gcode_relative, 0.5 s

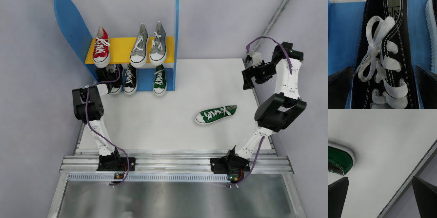R 398 -434 188, 39 23 -89, 50 -87 -1, 85. L 563 387 47, 87 -2 -49, -3 -100 -1, 84. Camera -110 24 859, 47 3 -88, 0 -100 -3

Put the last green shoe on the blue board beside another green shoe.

T1 G91 G1 X0.1 Y-0.9 Z0.0 A0.0 B0.0 C0.0 S86.2
T2 G91 G1 X-10.2 Y0.4 Z26.9 A0.5 B-5.9 C-0.2 S86.2
